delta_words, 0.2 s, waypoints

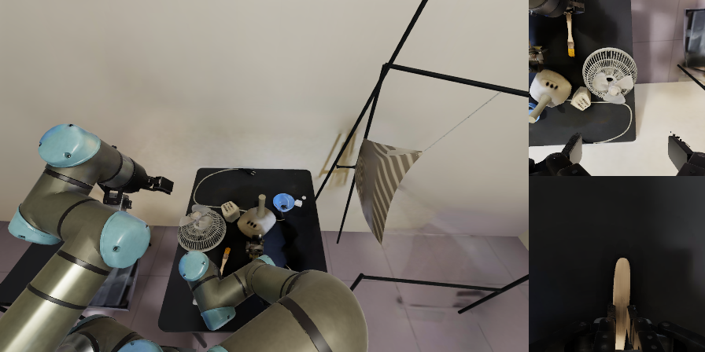R -156 919 356, 5 97 24, -99 1 17, 13. L -304 526 463, 5 88 47, -100 1 8, 87. Camera 945, 2 71 71, 100 -2 0

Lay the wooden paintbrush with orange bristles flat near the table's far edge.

R right 3 up 26 away 7 tipaway 0 close 13
